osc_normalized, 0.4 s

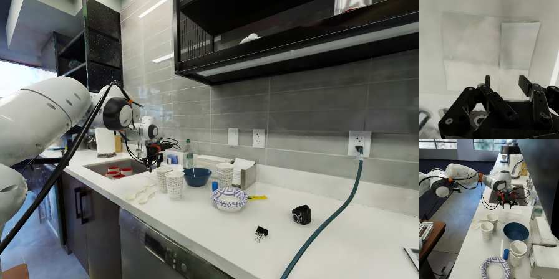R 619 518 46, 13 10 -99, -99 -6 -13, 54. Camera 112 -436 347, 73 67 -10, 68 -74 0

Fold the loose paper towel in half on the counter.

[-0.196, -0.012, 0.304, -0.098, 0.121, 0.003, -1.00]
